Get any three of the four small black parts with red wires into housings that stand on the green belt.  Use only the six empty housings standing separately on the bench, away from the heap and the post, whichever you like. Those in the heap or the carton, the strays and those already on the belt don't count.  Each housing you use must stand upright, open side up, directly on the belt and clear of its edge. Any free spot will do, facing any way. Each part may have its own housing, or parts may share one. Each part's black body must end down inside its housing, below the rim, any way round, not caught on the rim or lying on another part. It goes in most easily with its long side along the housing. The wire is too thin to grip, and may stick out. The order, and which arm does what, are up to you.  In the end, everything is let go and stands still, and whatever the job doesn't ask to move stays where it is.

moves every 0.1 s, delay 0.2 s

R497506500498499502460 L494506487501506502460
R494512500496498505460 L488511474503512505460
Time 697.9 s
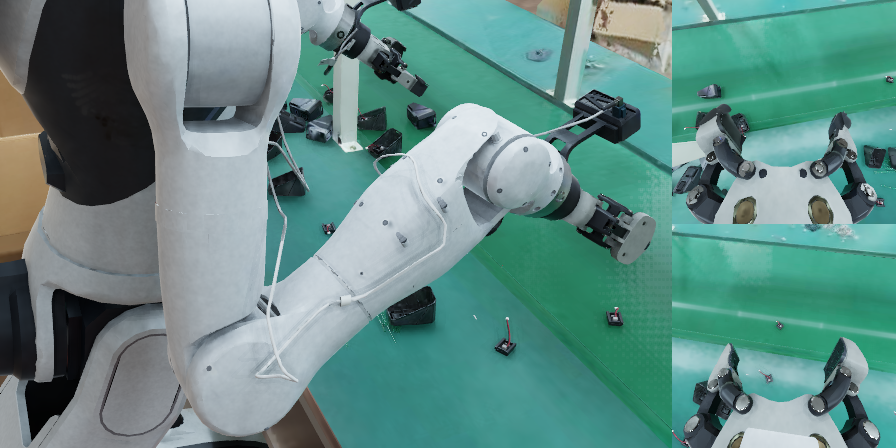C532 R581625448570556544553500415120e475621383 L533623556580558518523498403121e407607548

R493515500495497506460 L485514468503514506460
R493514501495496505460 L485514468503514506460
R493515501495497506461 L485515468503514506462
R493515500495497506476 L485515468503514506477
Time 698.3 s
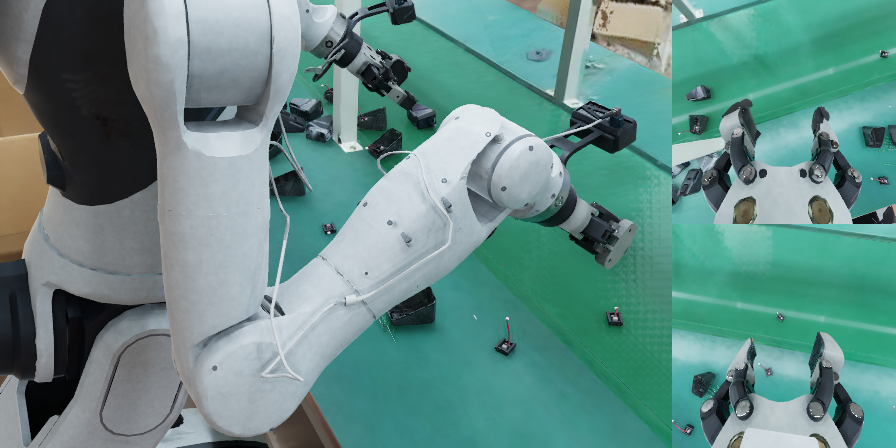C532 R578630448565563542555500417069e476621383 L529627546578562508508502400069e403605550

R493514501495497505491 L484515468503514506492
R493514500494497505500 L484514468503515506500
R493514500494497506500e513496491 L485514468503515506500
R494514500495497506500e514495489 L485514469503514506500
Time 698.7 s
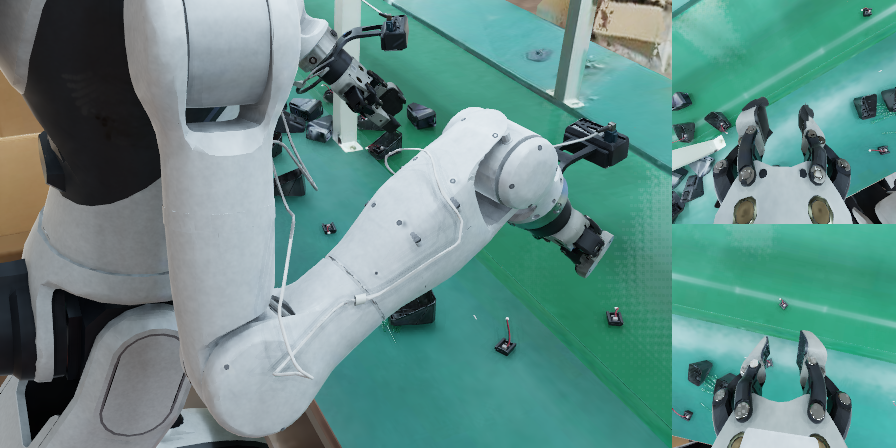C532 R575636448558570540558499419038e478621382 L523632535574567497490506401039e401602553

R494514500495496505500 L485513469503514505500
R493515500495497505500 L485513468503514505500
R492515500495497506500 L485513468504514506500
R493515500495497506500e515494491 L486513468504515506500
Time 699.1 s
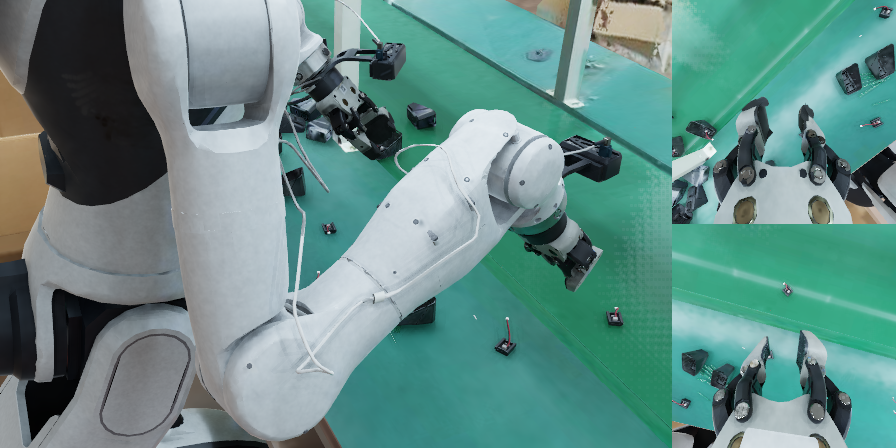C532 R572643448549579537562498422038e483619379 L516639521565575484467509406039e401600555

R494514500495497505500e517493489 L486512468503515505500
R494514498494496505500 L486513469502514505500
R493514500494497506500 L486514469503514505500
R493514500494497506500 L486514469503514505500
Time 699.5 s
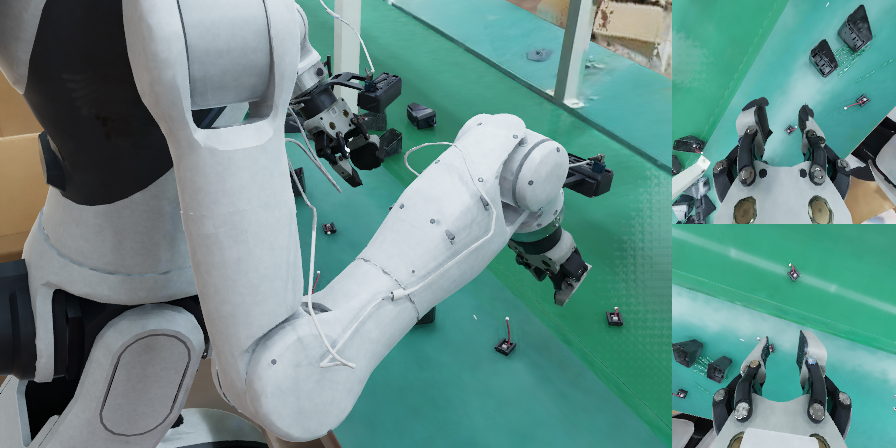C532 R569649448541585533565498424038e488617377 L510645509554581476447511416039e405601556

R493513501495497506500e517492491 L485513468503514506500
R492513501496497506500e520490488 L486513469503514506500
R494512497494496505500 L486513468503514505500
R493512499494497505500 L486513469503514505500
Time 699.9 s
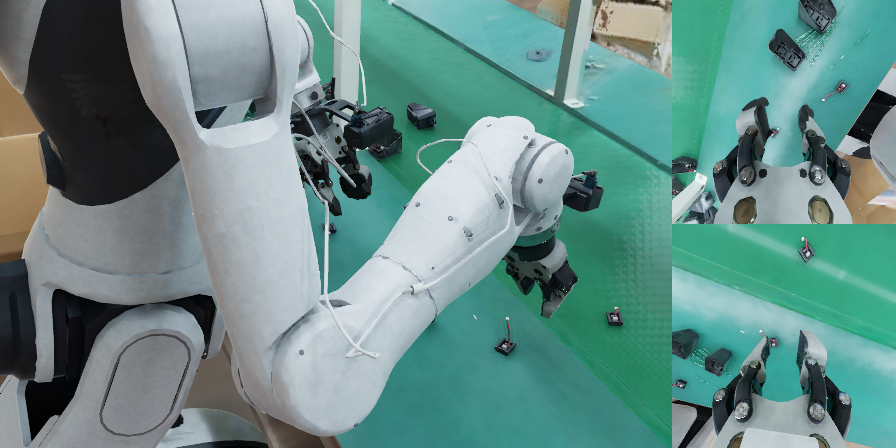C532 R565655448531591528569499427038e492616377 L503650496542586470430509429039e410604554

R492512500495497505500 L486514469503515506500e522507496
R490513501495497506500e518490493 L486515470503514506500e525506497
R489512501495497506500e521487490 L488515474503513505500
R494509497495497503500 L490513477502512504500
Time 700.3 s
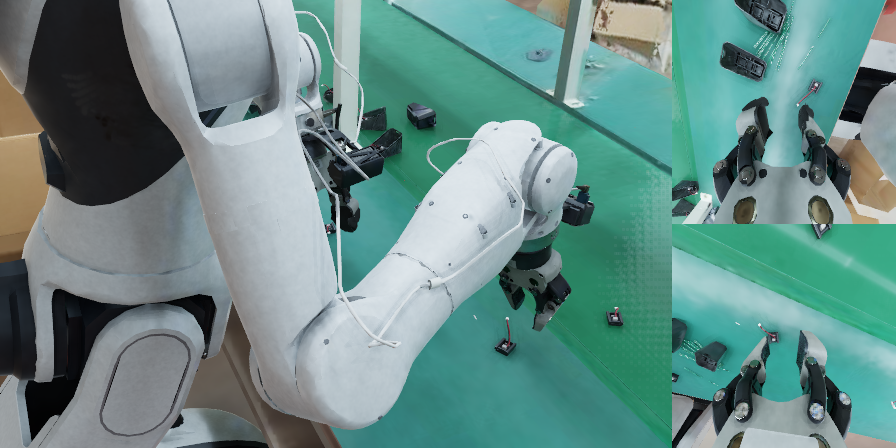C532 R561660448522595522572499430038e497614376 L497656484528590467417506445039e417608551

R493507499497498503500 L492511482502509503500
R496504500e512490493 L495507490501505502500
R497503500499499502500e516487491 L496506493501504502500e514497506
R499502497497498501500 L496507492501504502500e517496508
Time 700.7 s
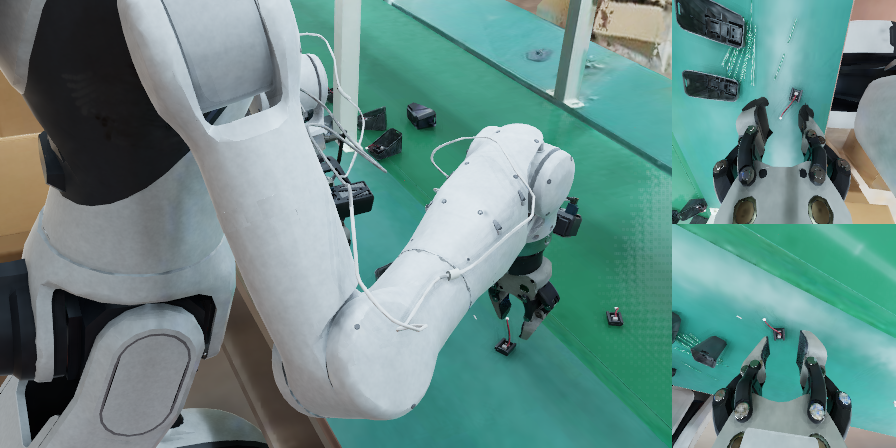C532 R558664448516597518574500432038e502611374 L493661476518592467410503458039e423610548

R497503499 L497507493502505501500
R497502500499499501500e511490495 L497506494501504501500
R497502500499500501500e515487493 L497505494501503501500
R500502497498499500500 L497505494501503501500e512497504
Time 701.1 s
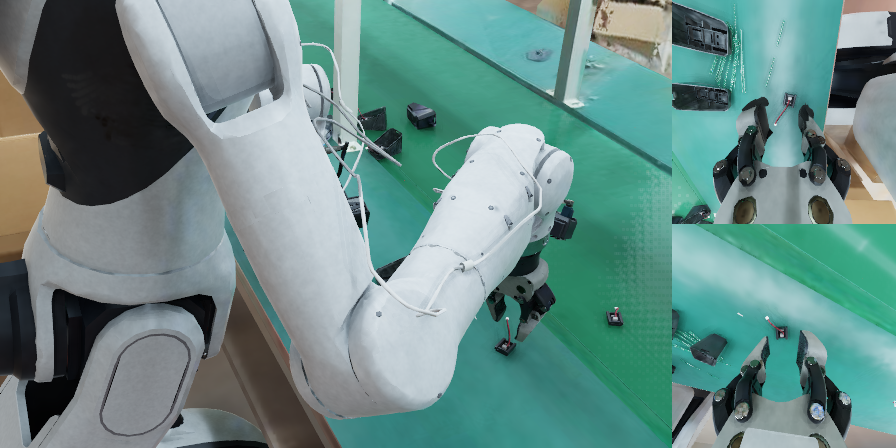C532 R556665448513598516575501434038e506608372 L492664473514593467407501463039e428609550

R498502499498499501500 L497504494500503501500e514496506
R498502499 L499505496501503501500
Re514487495 L499504498
Re513487495 L499501498
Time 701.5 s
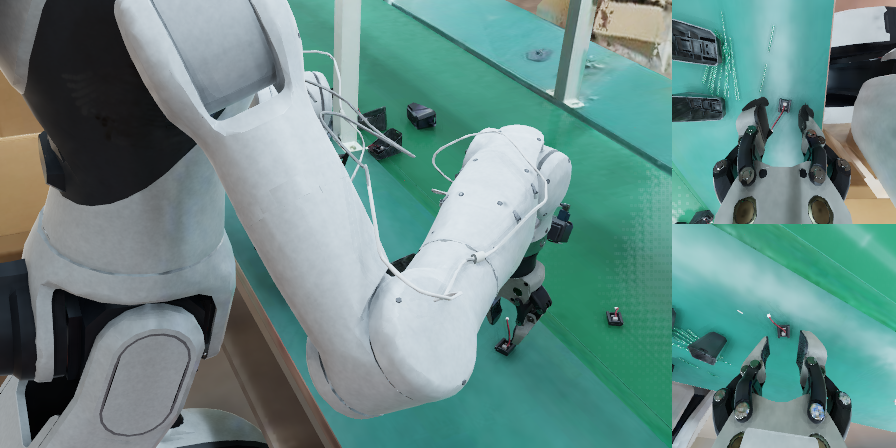C532 R555666447512598514575500434038e510605370 L491666471512594467406500466039e432609550

R503499497 Le504497504
Le504497504
hold
hold
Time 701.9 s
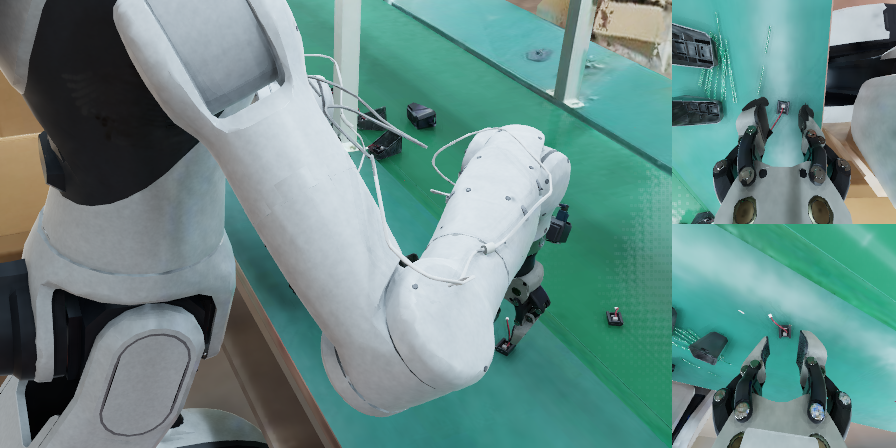C532 R555666447512598514575501434038e512602369 L490666470511594468405500467039e433608550

hold
R500506499500499500500 L500505501500505500500
R500511499 L500510503500509500500
R499512498 L500511504500509500500
R498510499e507492498 L499509503500507500500
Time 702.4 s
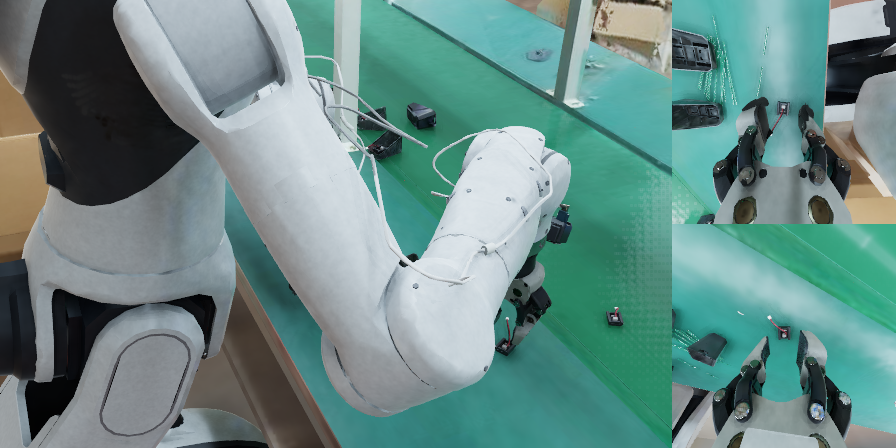C532 R556667447512598514576500434038e513602369 L490667470509594467404500472039e434608551

R498507500e510490497 L499505502501505500500e510494507
R501505497 L500505502e509495506
R501506499 L502507502
R500507500 L500508501
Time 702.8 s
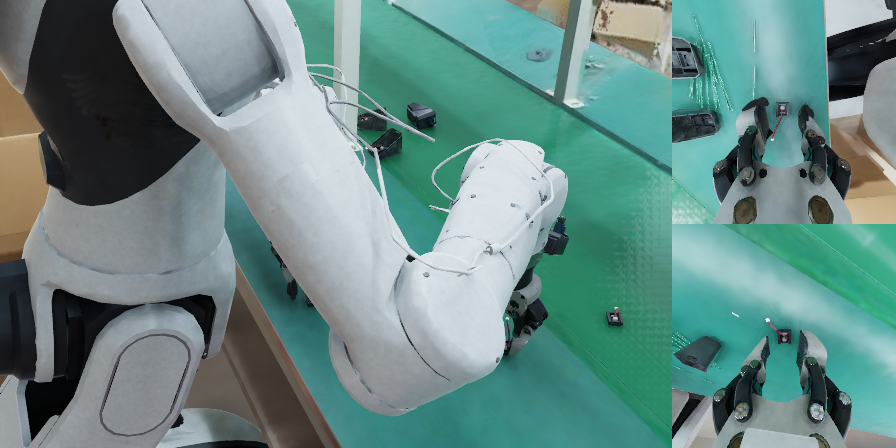C532 R555671447512598514576501435038e514600368 L490670471506594466402500481039e437606553

R499507500e506495500 L500507500
R498504501500499501462e506495500 L499504499500500500461
R501501499499499500462 L499501499500500500461
R501500500500500500476 L499500499499500500476
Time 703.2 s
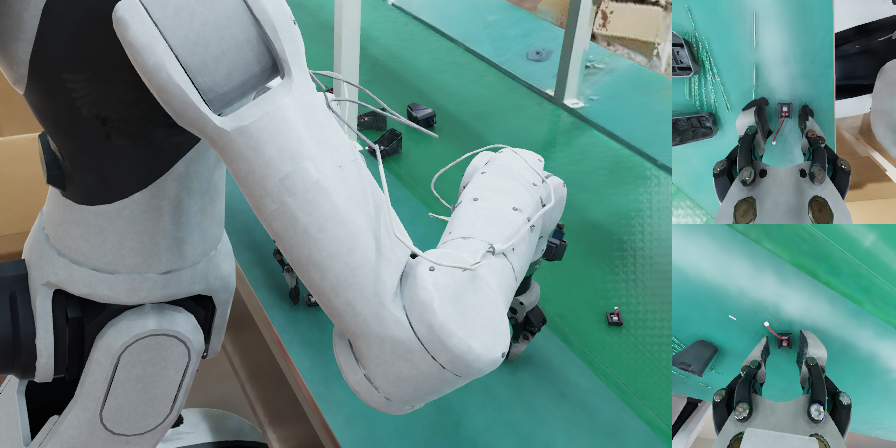C532 R555673447511598514576501435031e515600368 L491673472507594467402500481032e437606553

R499500500500500500487 L499500499499500500487
R499500500500500500487 L499500500500500500487
R499500500500500500487 L500499500500500500487
hold
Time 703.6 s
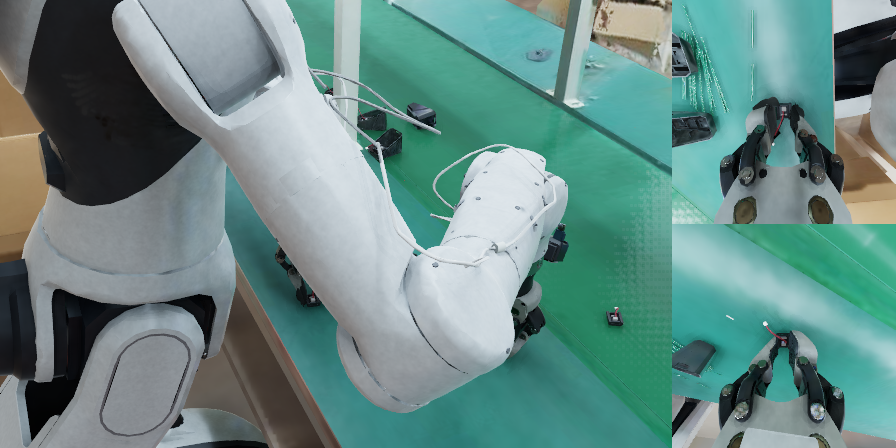C532 R555673447512598514576500435014e516599368 L490673472507594466402500481015e437606553

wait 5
R500488500 L500489499
R500477500 L500478499
R500476505501492500490 L501474505499496499490
R498482507501484500490 L501477512499491498490
R496486507500481499490e514484499 L499482516500489498490e491488518
R495487507500481499490e515483499 L497484515499489499490e492487518
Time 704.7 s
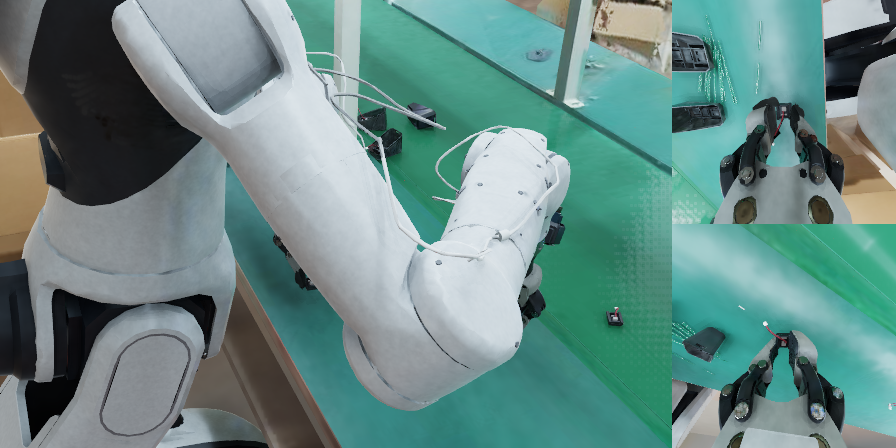C532 R554666447510598515581501442014e517596367 L490665473508594466403500476015e436604556

R496487507500481499490 L497488518499490499490
R495488508500481500490 L497491519499490498490
R492491509500481500490 L496495521499490499490
R492492511500481500490 L495498523499489499490
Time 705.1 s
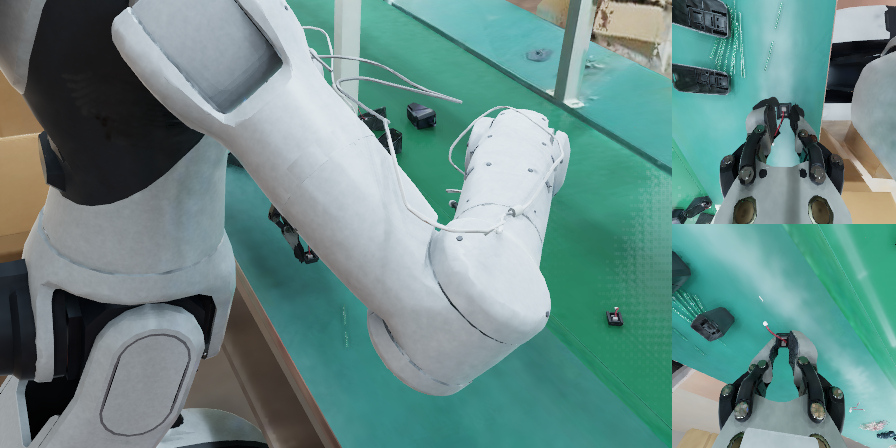C532 R551661450506598517594500467014e521592366 L489659480515593467408501461015e431600562

R490494512500481500490e513489506 L495500525499489499490
R491495513501481500490e514487507 L495501524499489499490
R492497511500481499490 L496501524499489499490
R491498511500481500490 L495501524499489499490
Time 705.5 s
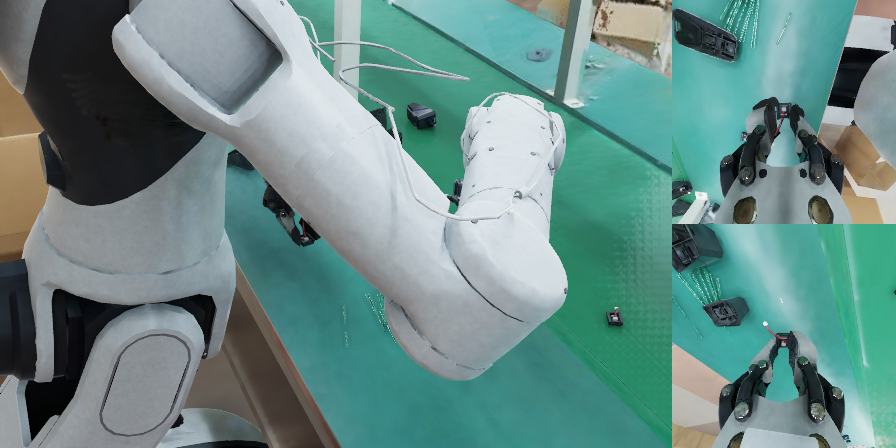C532 R547659454500598518600501494014e525589369 L487659490522592469415502447015e422594568

R489499513500481500490 L495501525499489499490
R490499513500481500490 L494500525499490499490
R489500513500481500490e512491512 L495500525500489499490
R490500513500481500490e513489513 L495501525500489499490
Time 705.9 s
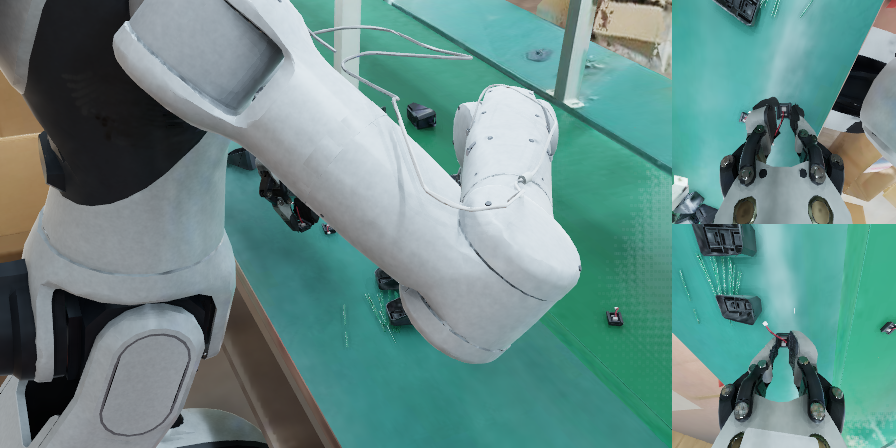C532 R543659458495598517597501523014e528588372 L486659500528591471425502434015e414586573

R491498512500481499490 L495501524499490499490
R490498513501481500490 L495501525499489499490
R489499514500481500490 L495501525499489499490
R490500513500481500490e512490517 L494501525500489499490
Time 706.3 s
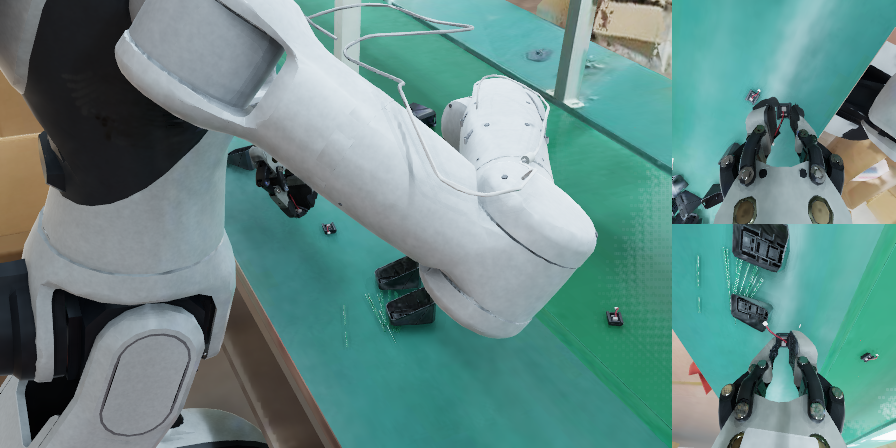C532 R538659462491598515587501549014e532585377 L484659510534591475436503423015e407578576

R490499513500481500490e513486517 L495501525500489499490
R492499511500481499490 L495501524499490499490
R490499513500480499490 L495501525499490499490
R489499513500481500490e509490520 L494501527500489499490
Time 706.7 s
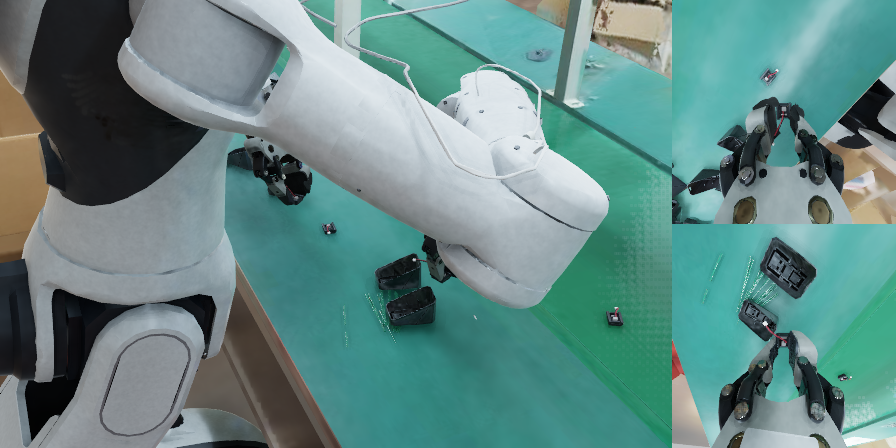C532 R533659467486598512570501571014e536583383 L482659519539590479449502414015e403569578

R490499514501481500490e510487520 L495502527500489499490
R493499512500481499490 L495502526500489499490
R490499512500481499490 L495501526500489499490
R493498511499480498490 L494501526500490499490
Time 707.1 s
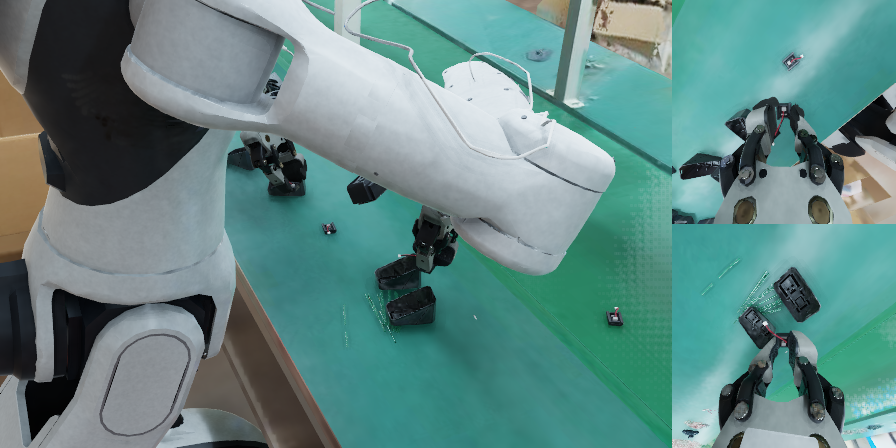C532 R529659471484598509550500587014e538580389 L481659528543589483462501408015e401561580

R494499510499480498490e512454539 L495502527500490499490
R495499510499480498490 L495502527500489499490
R496499508499482498490 L495501525500490499490
R496499507499485498490 L495501521500492500490
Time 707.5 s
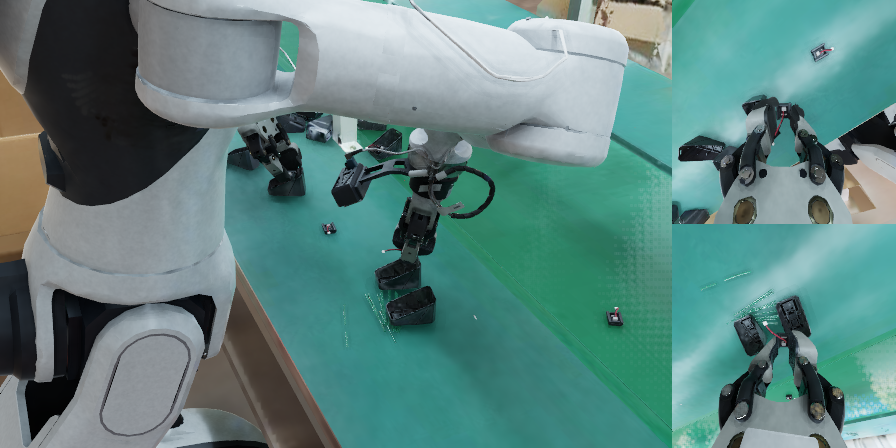C532 R523659477481598504520500598014e544563404 L479659540547588490479501402015e400553581

R497499506499488499490e498481522 L496502517500493500490
R499499504500493499490 L498501510500496500490
R501501502500495499490 L498501508500497500490
R499502502500494500490e497486515 L498501508500497499490
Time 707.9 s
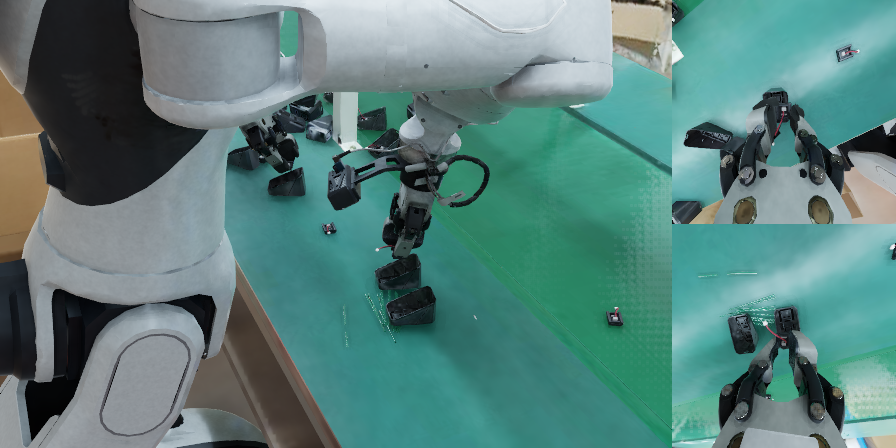C532 R521659479481598500502500600014e545556413 L478659547549587495489500401015e400548581

R498502503500494500490e496481519 L498501509500497499490
R502501501499494498490 L497501509500496500490
R501501501499494498490 L498501509500497500490
R499501502500494499490e495487516 L498501509500497500490
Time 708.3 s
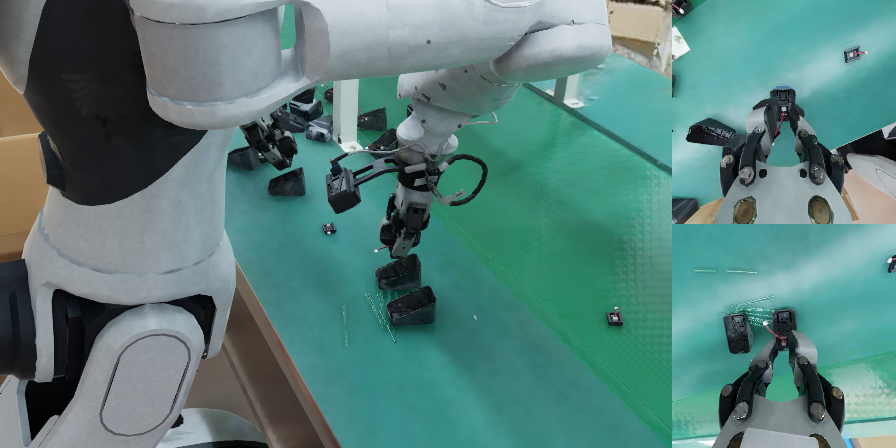C532 R520659480481598499494500600014e544551418 L478659549550587496494499400015e400547581

R500501502500495500490e494482518 L498501506
R504500500 L499501503
R504500500
hold
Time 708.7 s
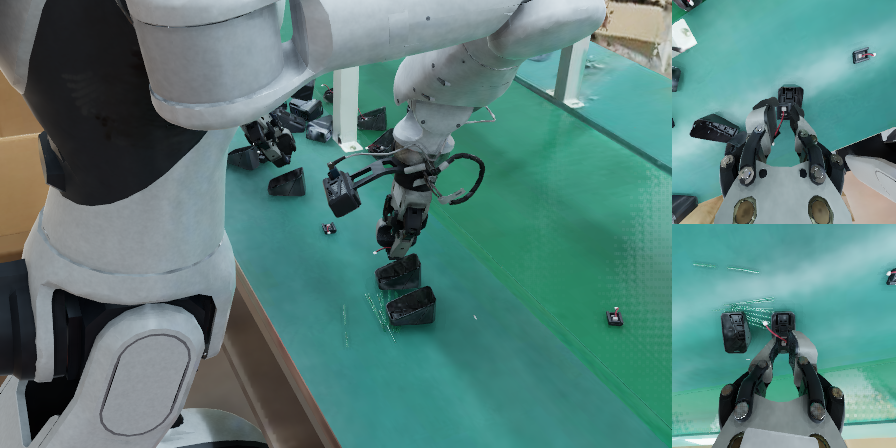C532 R520660481482598497486500599014e542547423 L477659552550587498498499400015e400546581

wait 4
R500503501 L502504497500499500490
R500506501 L504507493
R499507500e495493513 L504509492
R498506499e493488516 L504509493500499500490
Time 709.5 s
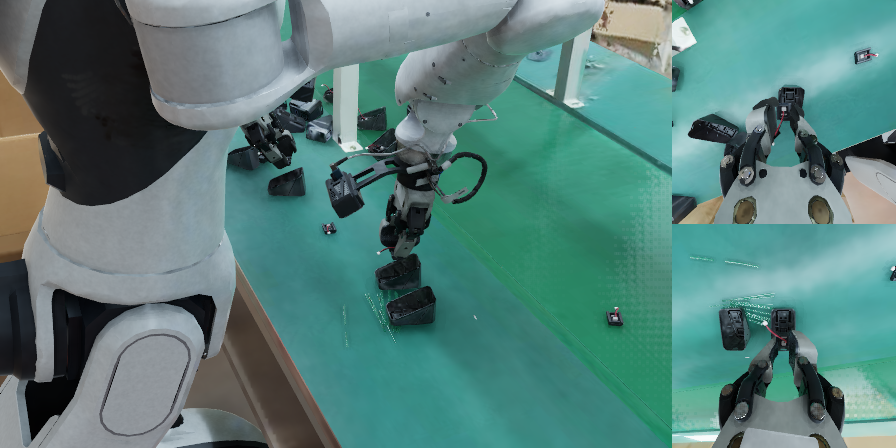C532 R521660481483598497485500599014e542546425 L477661552550587499498499400015e400547581

R502504498 L502509497
R502504499 L500508499
R500503499500501500514 L499505501501499500514
R499502499500501500511e497496506 L500502500500500500511
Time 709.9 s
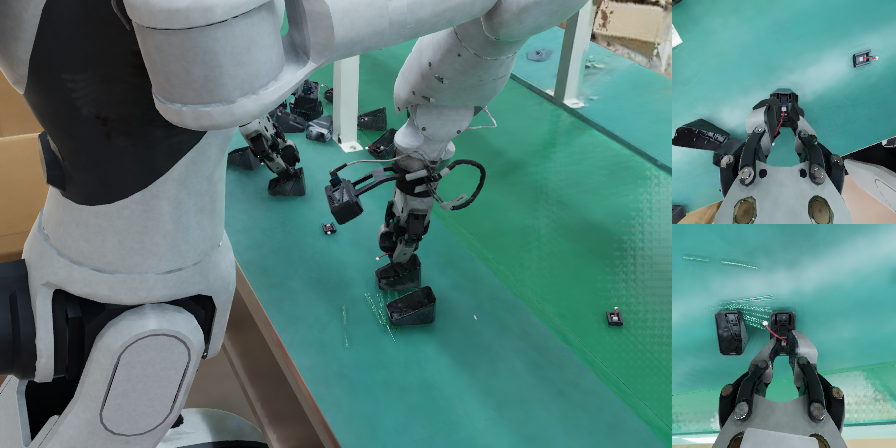C532 R521663481483598497485500599014e540544429 L479664550550587499499499400015e400553581

R498501499499500500507e497495506 L500500499500500500507
hold
hold
hold
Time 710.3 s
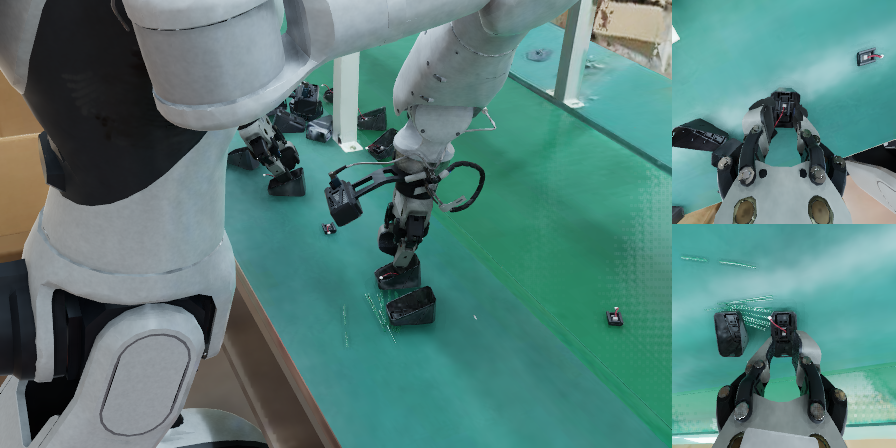C532 R521663481483598497486501599024e539543430 L478665550550587500500500400024e400554580

R504497501500500501532 L504495500500500500532
R508494501500500501532 L507491500500500500532
R508495501501501499520 L507492501500500500520
R504498500500501499505e497493504 L503497501500500500505
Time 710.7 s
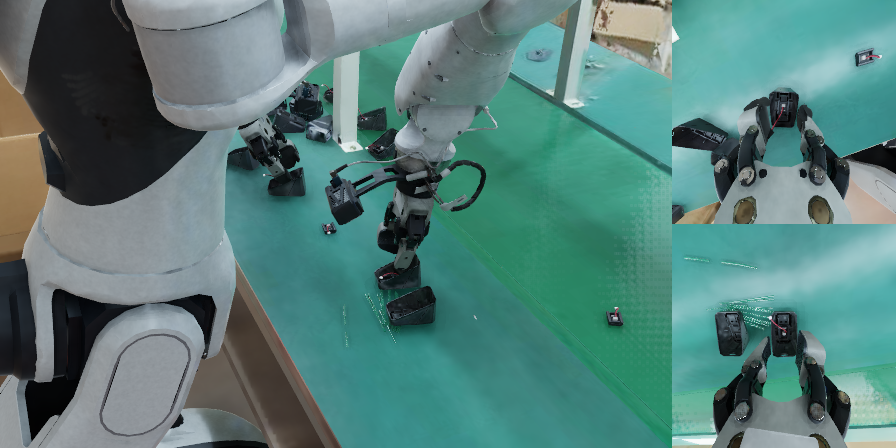C532 R521663481482598497485501599043e539543430 L479664549549587499500499400044e400554580

R500504500e496496508 L501507501
R501508500 L501513501
R501508499 L500514500
R499507499 L499512500
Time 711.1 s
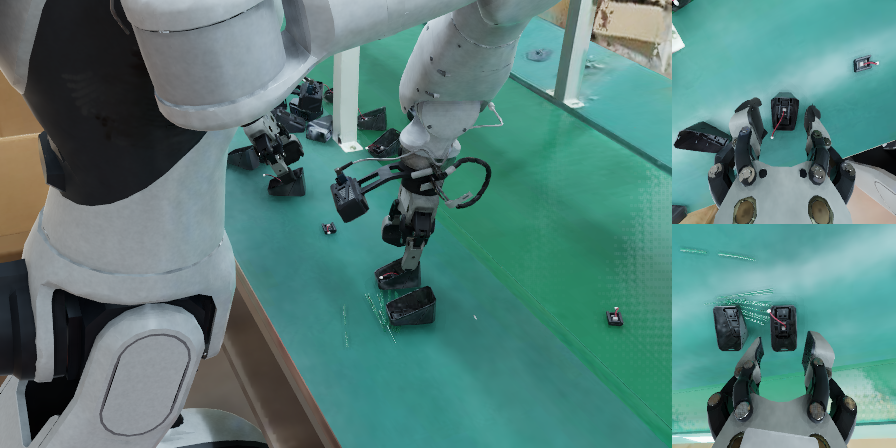C532 R523662482483598497486501599056e538541431 L480664550550587500500500400056e400554581

R499506499e496498508 L499508500
R499506499e495497509 L499504500500500500460
R502506499 L500502500500500500460
R502507500 L500501500500500500460
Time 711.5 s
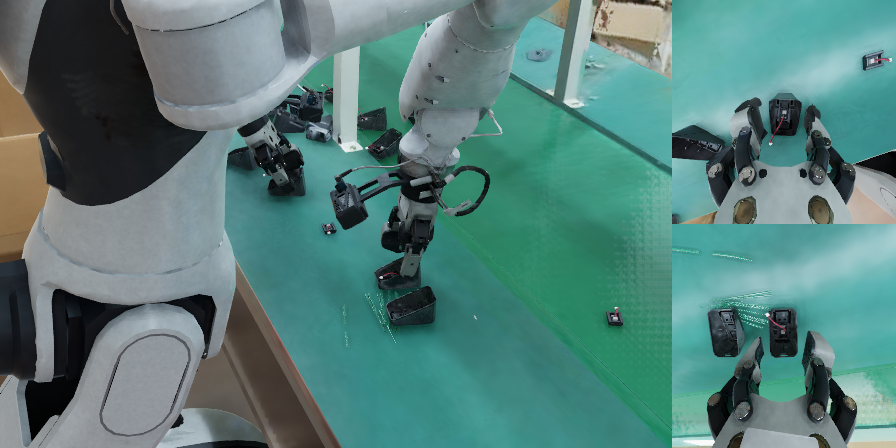C532 R522665482482598497486501599056e538542433 L480668550550587500500500400050e400559580

R499508499 L499500500500500500465
R498507499 L499500500500500500465
R500504499500500500460 L500500500500500500465
R500502500500500500460 L500500501
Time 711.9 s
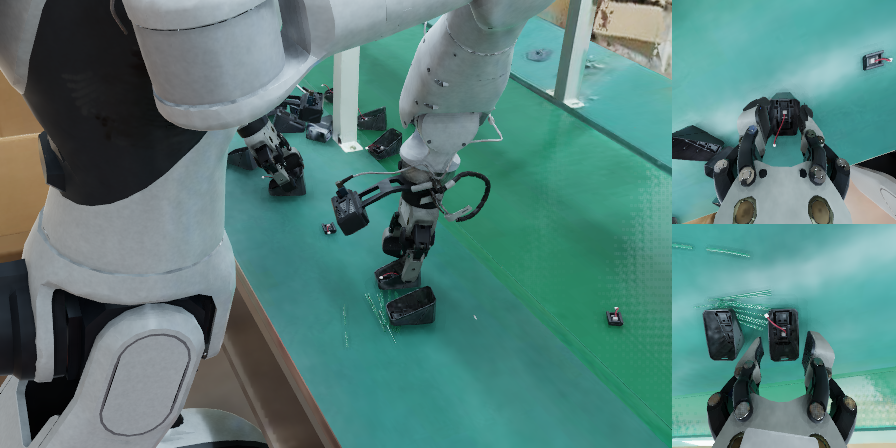C532 R523668481483598497486501599056e537543435 L480669550550587500500499400037e400559580

R500501500500500500460
R500501499500500500464
R500501499500500500464
R500501499500500500464
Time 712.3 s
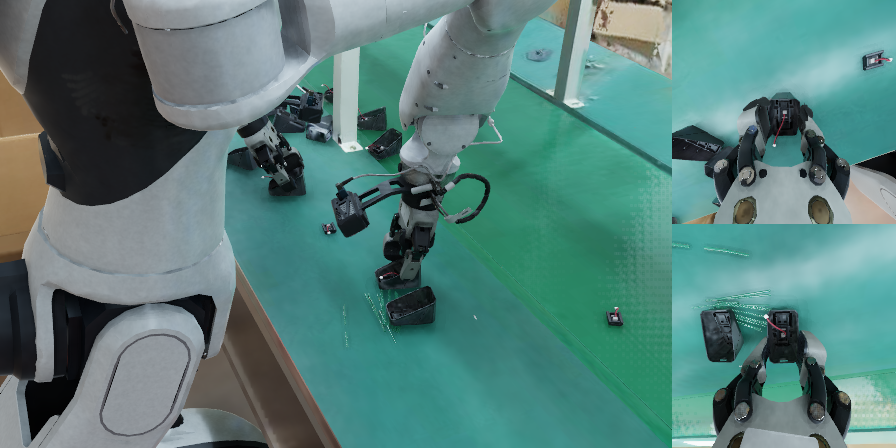C532 R523668482483598497486501599037e537543435 L480669550550587500500499400037e400558580

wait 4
R499489499 L500489500
R499476499 L500478500
R501468502 L514477500501498499490
R502467504 L526482501501495499490
R512474504501509500490 L535487500500493499490
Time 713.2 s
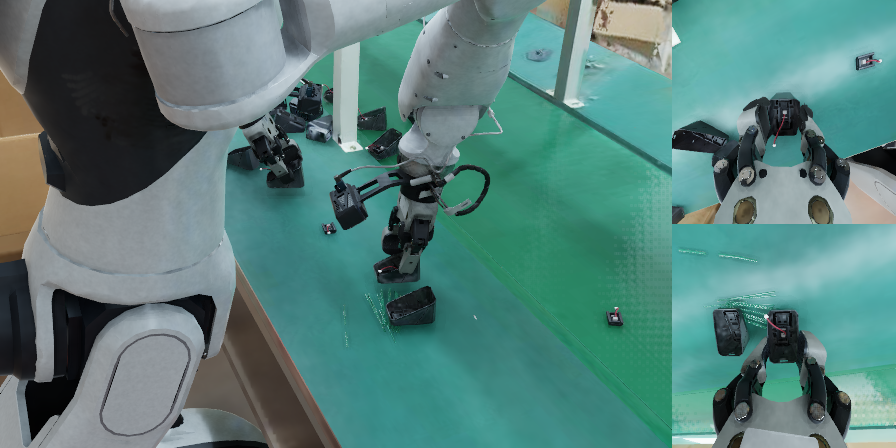C532 R522663481483598496486501599037e537540433 L480664550549587500501500400037e400556580

R524481504501517500490 L537491500500493499490
R532489503501520500490e500491494 L538494500500493498490
R533494504500520500490e499494498 L537497501500493498490
R535497503499519499490 L537498502499493499490
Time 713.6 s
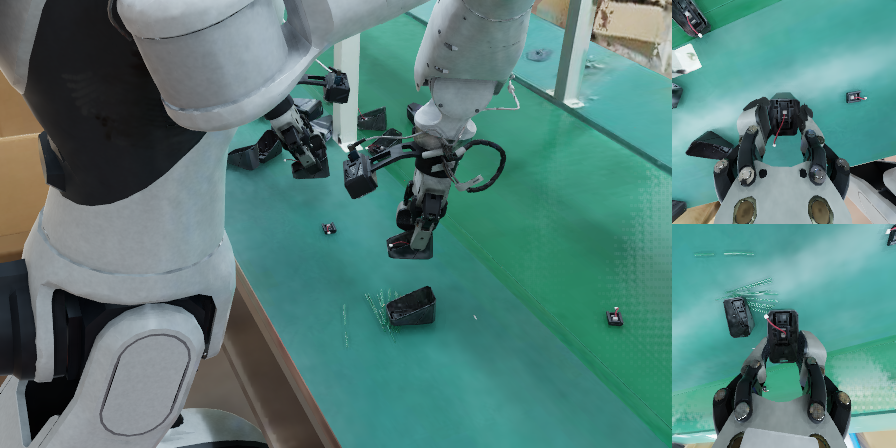C532 R526655481482598499498501600037e538534429 L491660550548587505509500400037e402562580

R534498504500519499490 L537498502500493499490
R534500503500520499490 L538497502500492499490
R534500503500520500490 L536498501500493499490
R533499503500520500490 L536498502500493499490
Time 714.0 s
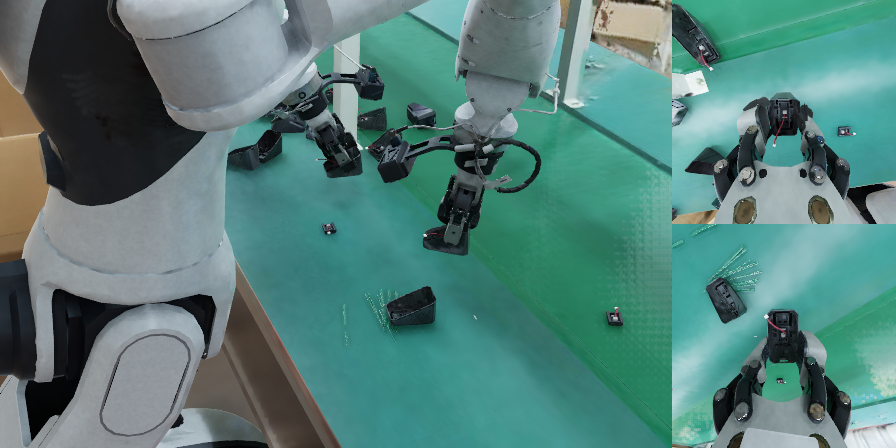C532 R541653483483598505530501595037e538534428 L507660551548587510521500402037e410576577

R534499502500520499490 L536499501500493499490e526527488
R533499502501520500490 L536498501500493499490e527526486
R534499503501520500490 L535499500499492499490
R534499503500520500490e500508505 L536498502500492499490
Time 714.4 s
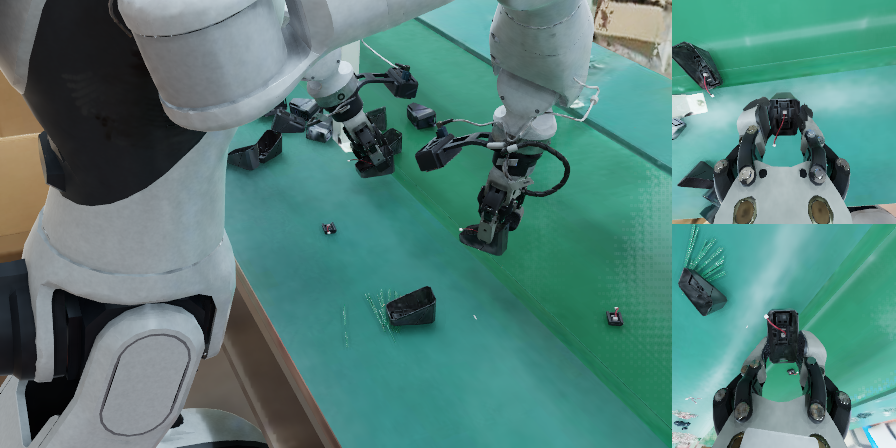C532 R555653484485598510556501583037e539537427 L521660552547587515531500405037e421587573

R533499503500519500490e499509506 L536498501500493500490
R532501503500519499490 L536498501500493500490
R531502503500519500490 L535498502500493499490e531515481
R526507503500519500490 L535499501500493499490e530515478
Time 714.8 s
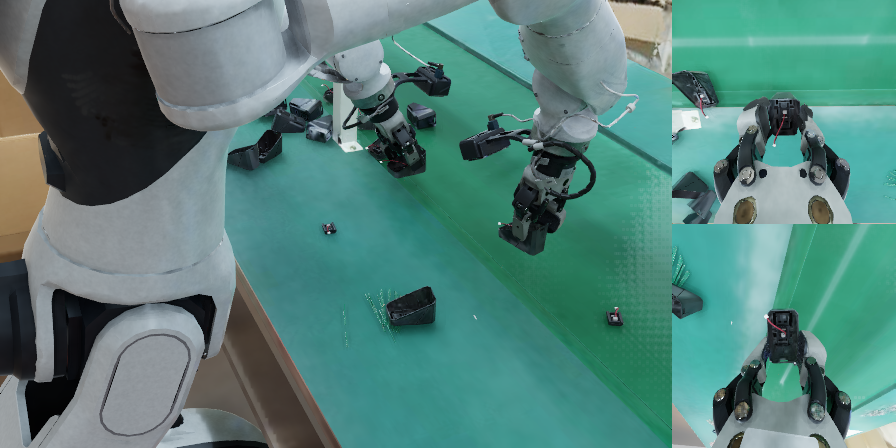C532 R568653485488598514578500562037e540541428 L535659552545587520541500409037e433594568

R524511504500519499490 L534501500499493500490
R518516503500519500490 L533505501500492500490
R514518503501518500490 L530507502500492500490
R507513503501511500490 L519506499500495500490e518509479
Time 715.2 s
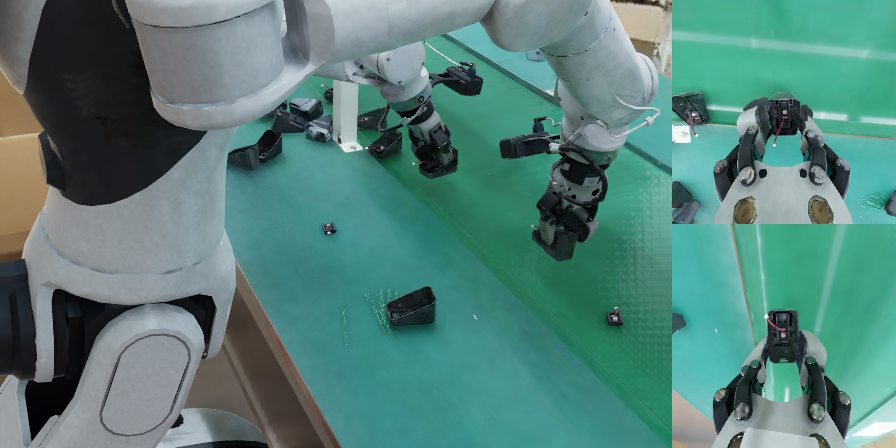C532 R579657485493598516593500537037e540548429 L548660553543587525550500413037e445598560

R503512503500508501490 L513508500500496500490e511510480
R503512505501509501490 L509513498499496500490
R502513504501509500490e500517498 L508513499500496500490
R501510504501507500490e500514497 L507510500500497500490
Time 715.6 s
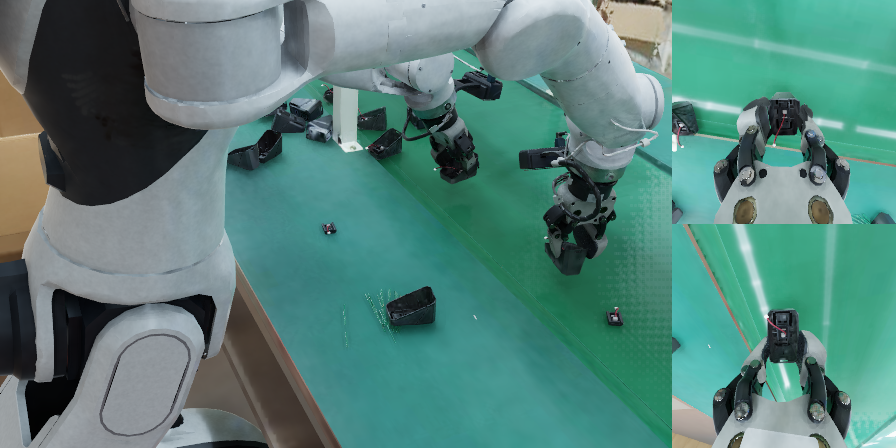C532 R583663485496599517598500520037e540555430 L556663553541587528557500418037e453601553

R501508504501506501490 L506507500500497500490
R501503502501503501490 L504503500e502507488
R499503503 L502503499e499508488
R499504504 L499507497
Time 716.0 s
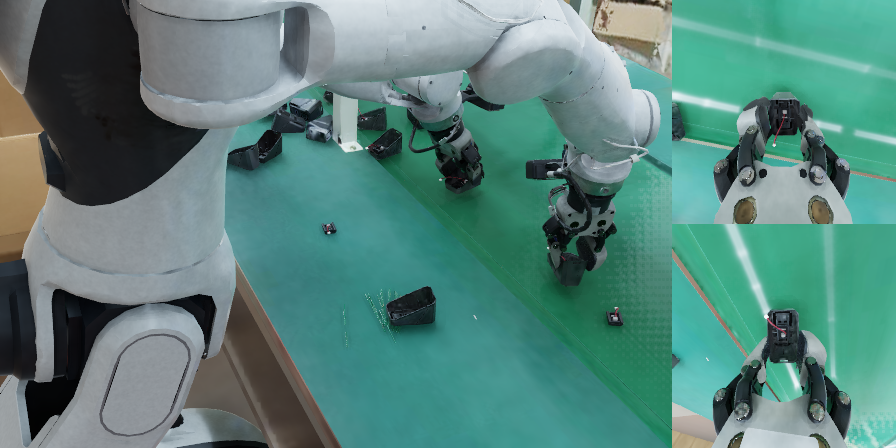C532 R584667485498599517599500511037e539560430 L558667554540587530560500420037e456602549

R499506503 L499509498
R499503504 L500505499
R499502503 L500504498
R500502503 L501504499e498506491
